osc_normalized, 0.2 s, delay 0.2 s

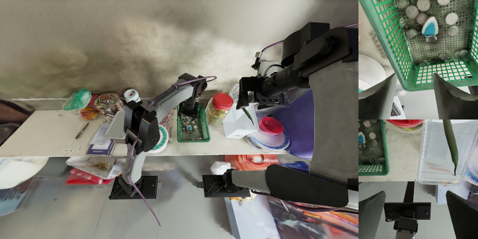R 265 -276 314, 45 -1 -89, 0 -100 0, 87. L 322 -36 133, 15 -1 -99, -20 -98 -2, 51. Camera 0 14 626, 55 -1 -84, -2 -100 1

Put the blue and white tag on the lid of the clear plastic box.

[0.000, 0.000, 0.000, 0.000, 0.000, 0.000, -1.00, 0.005, -0.032, -0.013, 0.002, 0.009, -0.002, -0.15]
